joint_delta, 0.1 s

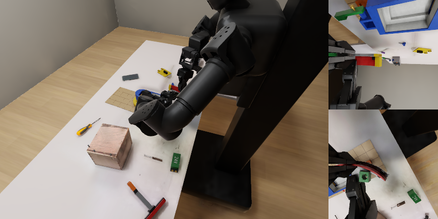R joints -39 -50 90 -145 51 35 73, 199 -34 200, 10 30 -95, 52 80 30, 4. L joints -51 51 -90 -98 119 45 -18, 224 9 185, -30 -90 -31, -4 -32 95, 7. Camera 57 743 851, 21 -65 -73, -95 -31 0

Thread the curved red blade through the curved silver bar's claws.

R505507502498507516509496 L501501500499498500499493
